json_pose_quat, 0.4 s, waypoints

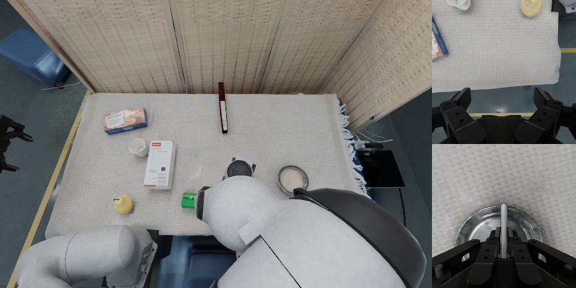R 260 -151 37, 9 -8 -99, -28 -96 5, 8. L 246 530 333, 0 0 -100, -100 -1 0, 85. Camera 79 -67 884, 40 2 -91, 7 -100 1
{"right": {"position": [0.260, -0.151, 0.037], "rotation": [0.034, 0.988, -0.142, 0.050], "gripper": 0.008}, "left": {"position": [0.246, 0.530, 0.333], "rotation": [0.000, 0.710, -0.704, 0.002], "gripper": 0.085}}

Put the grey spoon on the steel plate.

{"right": {"gripper": 0.045}, "left": {"position": [0.246, 0.529, 0.333]}}
